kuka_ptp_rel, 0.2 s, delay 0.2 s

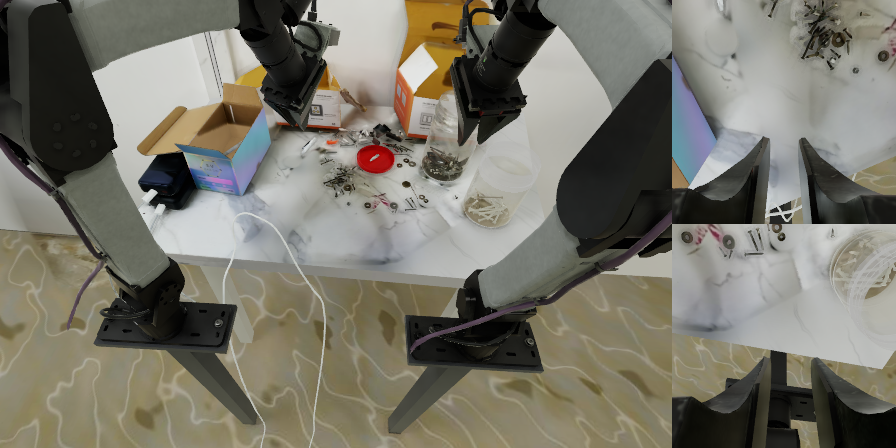R joints 4 80 85 -75 -2 -6, 261 -229 221, 33 6 -94, 18 -98 0, 28. L joints -30 93 86 -53 1 -1, 325 61 188, 43 -26 -86, -50 -87 2, 20. Camera -217 -28 571, 62 2 -78, 5 -100 2

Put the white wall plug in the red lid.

L: PTP_REL {A1 -0.21, A2 0.06, A3 0.03, A4 0.07, A5 -0.31, A6 -0.10}
L: GRIP(20.3)
